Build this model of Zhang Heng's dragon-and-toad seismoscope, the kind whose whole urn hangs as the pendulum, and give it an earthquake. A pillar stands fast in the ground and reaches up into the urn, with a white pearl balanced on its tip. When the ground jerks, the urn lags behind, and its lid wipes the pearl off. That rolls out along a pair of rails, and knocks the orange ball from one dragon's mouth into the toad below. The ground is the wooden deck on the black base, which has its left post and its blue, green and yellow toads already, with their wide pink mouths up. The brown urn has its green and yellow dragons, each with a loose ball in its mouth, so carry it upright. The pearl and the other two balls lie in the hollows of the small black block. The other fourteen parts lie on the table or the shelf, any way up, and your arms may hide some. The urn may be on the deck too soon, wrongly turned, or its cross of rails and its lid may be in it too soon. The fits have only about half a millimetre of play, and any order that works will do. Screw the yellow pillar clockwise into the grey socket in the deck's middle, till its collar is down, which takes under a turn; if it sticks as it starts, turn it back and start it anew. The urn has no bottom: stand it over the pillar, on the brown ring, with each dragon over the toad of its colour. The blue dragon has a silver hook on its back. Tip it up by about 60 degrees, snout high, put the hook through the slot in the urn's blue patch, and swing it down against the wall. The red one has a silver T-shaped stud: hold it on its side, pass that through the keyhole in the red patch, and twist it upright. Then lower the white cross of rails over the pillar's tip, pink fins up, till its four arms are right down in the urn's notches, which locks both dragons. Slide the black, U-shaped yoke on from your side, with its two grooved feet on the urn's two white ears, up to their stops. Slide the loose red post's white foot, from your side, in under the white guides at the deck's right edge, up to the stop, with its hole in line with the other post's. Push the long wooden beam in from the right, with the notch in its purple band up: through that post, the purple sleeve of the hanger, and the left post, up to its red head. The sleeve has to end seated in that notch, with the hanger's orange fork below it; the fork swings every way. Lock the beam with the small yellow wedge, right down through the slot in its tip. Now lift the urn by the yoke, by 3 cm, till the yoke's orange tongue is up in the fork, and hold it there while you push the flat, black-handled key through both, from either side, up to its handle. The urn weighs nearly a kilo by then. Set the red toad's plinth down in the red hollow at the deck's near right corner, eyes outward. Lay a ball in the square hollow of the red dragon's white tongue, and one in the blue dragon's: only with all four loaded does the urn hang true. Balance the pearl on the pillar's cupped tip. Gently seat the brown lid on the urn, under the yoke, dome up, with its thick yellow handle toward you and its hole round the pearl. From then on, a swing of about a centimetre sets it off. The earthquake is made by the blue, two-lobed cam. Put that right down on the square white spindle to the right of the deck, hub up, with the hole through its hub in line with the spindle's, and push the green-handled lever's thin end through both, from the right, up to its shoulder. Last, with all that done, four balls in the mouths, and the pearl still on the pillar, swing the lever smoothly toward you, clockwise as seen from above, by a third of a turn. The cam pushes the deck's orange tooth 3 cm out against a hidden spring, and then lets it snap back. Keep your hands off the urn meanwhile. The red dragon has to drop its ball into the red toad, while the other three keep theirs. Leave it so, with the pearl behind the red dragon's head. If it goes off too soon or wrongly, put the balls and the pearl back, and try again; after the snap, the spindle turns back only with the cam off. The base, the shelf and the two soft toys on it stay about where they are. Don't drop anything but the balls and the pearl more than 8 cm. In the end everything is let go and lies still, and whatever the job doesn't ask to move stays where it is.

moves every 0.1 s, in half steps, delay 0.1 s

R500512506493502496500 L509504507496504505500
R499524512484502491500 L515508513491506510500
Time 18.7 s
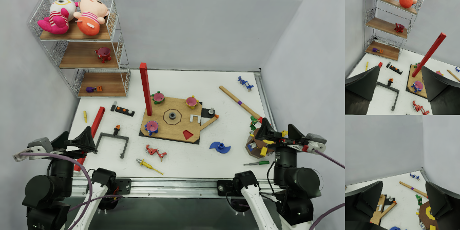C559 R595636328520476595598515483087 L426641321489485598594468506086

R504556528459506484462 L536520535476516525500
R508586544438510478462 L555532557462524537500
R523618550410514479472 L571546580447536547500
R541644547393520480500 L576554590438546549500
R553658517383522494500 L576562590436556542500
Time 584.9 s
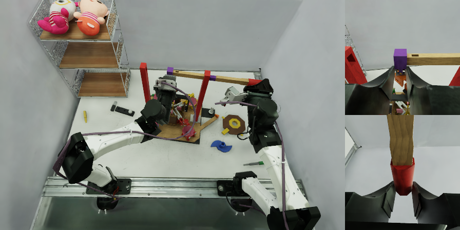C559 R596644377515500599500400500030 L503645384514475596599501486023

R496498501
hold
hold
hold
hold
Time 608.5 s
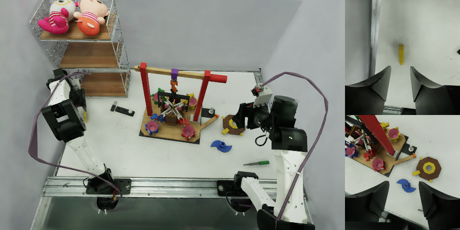C559 R576665351470556577595509531060 L383722391493597524597500526040

L501500504
hold
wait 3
L499504502
L499508504
L495520509
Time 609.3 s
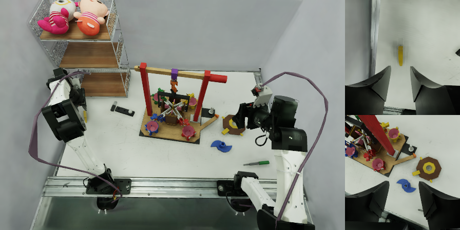C559 R576665351470556577595509531060 L383723392493597525597500525040

L492530514501502502500
L491540516
L491546516
L495546511500502500500
L499548502
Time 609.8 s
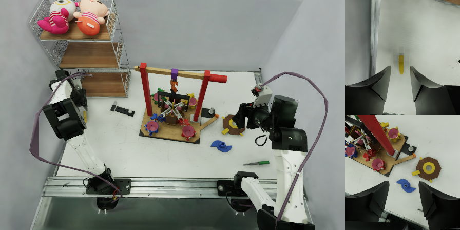C559 R576665351470556577595508530060 L382728396492596527597501524040

L502542494494500498500
L505532489494500498500
L506522487494500498500
L506516487494500498500
L506516485494498498500
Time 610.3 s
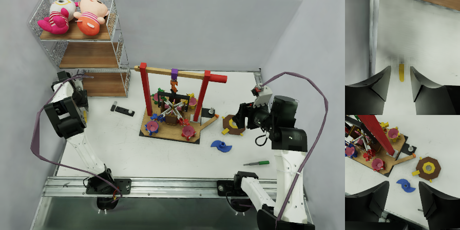C559 R576665351470556577595508530060 L381732397493596527597501524040

L506516485494498498500
L504516485494498498500
L504514485494498498500
L503510488
L502504494
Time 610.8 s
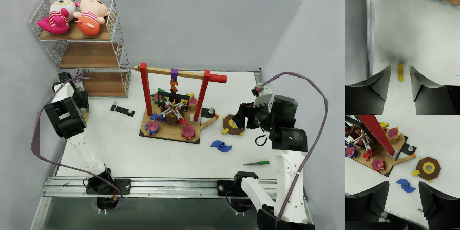C559 R576665351470556577595508530060 L382734395494597525597500524040

hold
hold
L499500498500500500460
L499500498498500499460
L499500498500500500475
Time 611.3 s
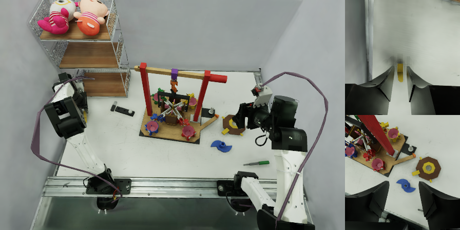C559 R576665351470556577595508530060 L382734395494597524597500524009

L498500499500500500492
L498500499500500500491
L499500498500500500491
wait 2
L499498498
L499496496
L498488491498500499491
L499478487
L504462478
L509446469
L511426460
L511408455
L505406466505500504491
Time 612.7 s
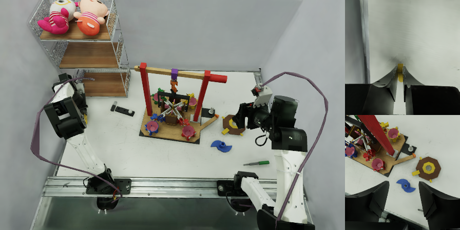C559 R576665351470556577595508530060 L385731391495598521597499524010

L501418473507500504491
L498446479
L497466482
L496474484
L495472488
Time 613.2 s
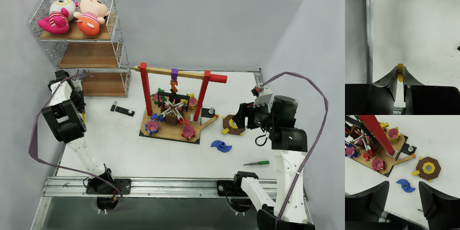C559 R576665351470556577595508530060 L385724389495597523597500524010

L493470490
L493470490
L494472492
L495476496
L500486500
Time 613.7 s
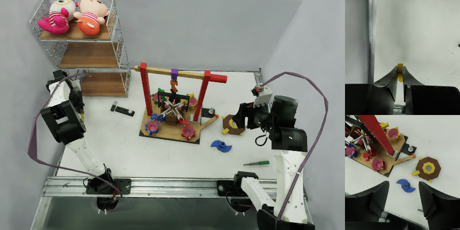C559 R576665351470556577595508530060 L384720387493597524597501524010

hold
L501506502
L501506502
L501506502
L501506502
L499504502
L501506502
L501504502
L499504502
L499504502
L506498502
L513490499501502502491
L537466488505504505491
L555440474510506509491
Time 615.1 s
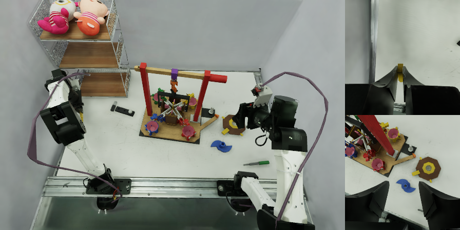C559 R576665351470556577595508530060 L385720387494597524597501524010

L585406457518512516491
L600378453529516521491
L600372462539516523491
L594380475545514525491
L585386509552512523491
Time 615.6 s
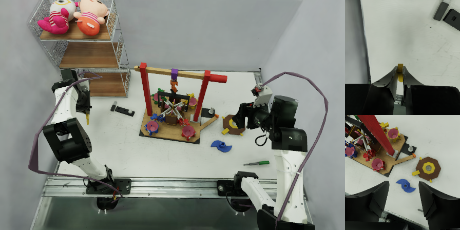C559 R576665351470556577595508530060 L404700377488591539599509511010

L580390535556512522491
L578380553564512518491
L579370558568510515491
L580358548570510509491
L580348539574508504491
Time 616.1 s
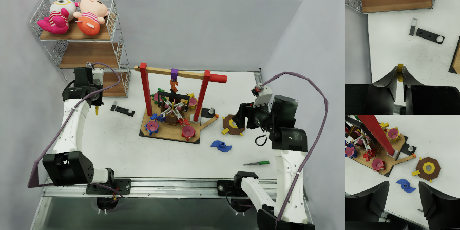C559 R576665351470556577595508530060 L423680381487572568598518500010

L580342525573508498491
L581338515575508492491
L580336498575508486491
L577334486574508481491
L572336479569508478491
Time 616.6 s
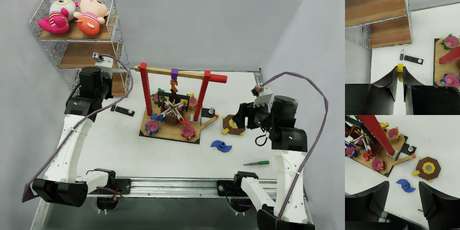C559 R576665351470556577595508530060 L440653381498540592598518495010

L569340478563508474491
L569350497553508473491
L571348514547506472491
L579344537541506472491
L589350552535504472491
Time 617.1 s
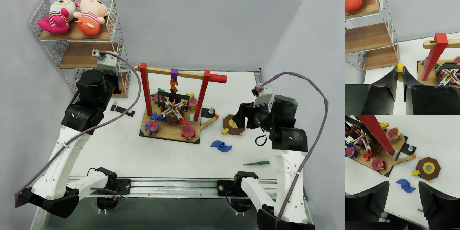C559 R576665351470556577595508530060 L455631379510514599599511488010

L587378560528504475491
L583404559524504475491
L559436550518500480491
L543448545518500482491
L524454532515498483491
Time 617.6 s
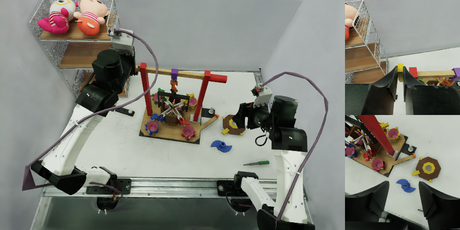C559 R576665351470556577595508530060 L470621390515507599599506484010

L514456525515498483491
L507454512515498483491
L504452507517498484491
L503452503515498485491
L503454503515498485491
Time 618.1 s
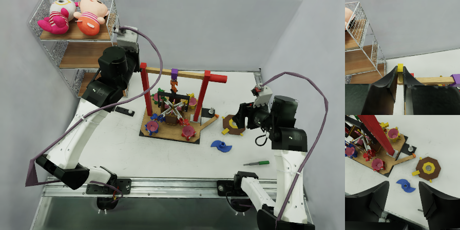C559 R576665351470556577595508530060 L472621392515506599599506484010

L503458503514498487491
L503458505512498487491
L503462503511498489491
L501472502509498490491
L502488501505500495491
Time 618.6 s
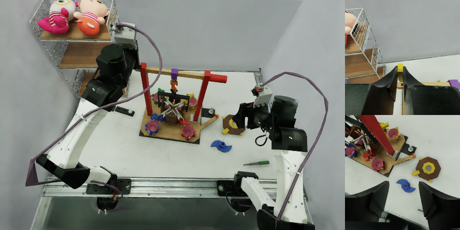C559 R576665351470556577595508530060 L472616393514500599599501486010

hold
L504506499
L502508499
L502510499
L502510501
L500510500
L500510500
L500510500
L500510500
L500508500
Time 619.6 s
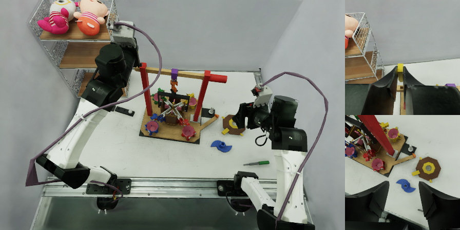C559 R576665351470556577595508530060 L472615393514498599599500486010

L498504499
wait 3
L499502498
L501508498500500500491
L502512499
L503516497
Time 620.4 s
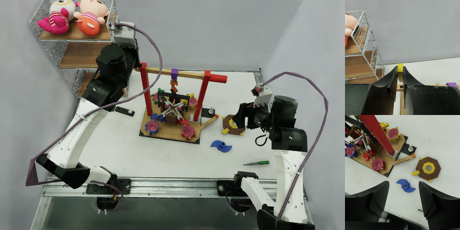C559 R576665351470556577595508530060 L472618393514501599599501486010

L501508496505500495491
L500496494508500494491
L500488494510500493491
L499482496512500493491
L499486496510500494491
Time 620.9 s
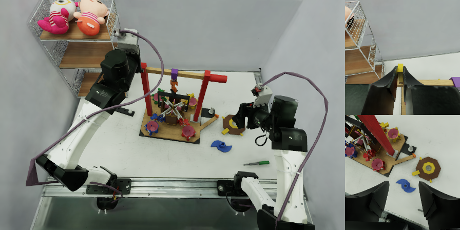C559 R576665351470556577595508530060 L473623393515503599599502485010

L501488496510500494491
L501486496508500494491
L499484496508500494491
L499480496508500494491
L499478496508500494491
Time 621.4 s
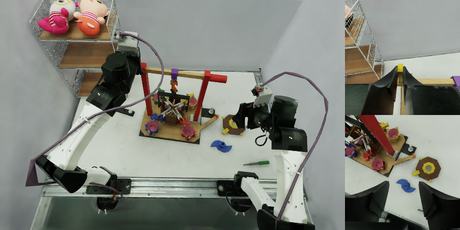C559 R576665351470556577595508530060 L473625393515502599599502485010

L501478498507500496491
L501478498507500496491
L501478498507500496491
L499480498507500496491
L499482498507500496491
L499486498
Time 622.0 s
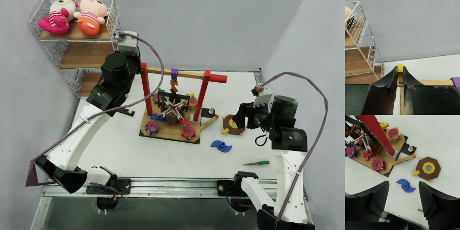C559 R576665351470556577595508530060 L473623393514500599599501486010

L501494498
hold
L501508502
L499510502
L499510502
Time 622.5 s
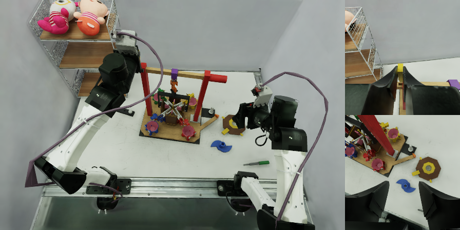C559 R576665351470556577595508530060 L473621392515497599599500485010

L499510502
L499508502
L499504502
hold
hold
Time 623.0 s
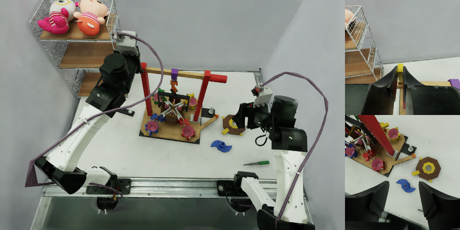C559 R576665351470556577595508530060 L473622393514498599599500486010

hold
L498502501
L495502503498500501491
L495502503
L497504503
L497504503
L497504503
L498508501
L498510501
L497514503
L498516501
L498514501
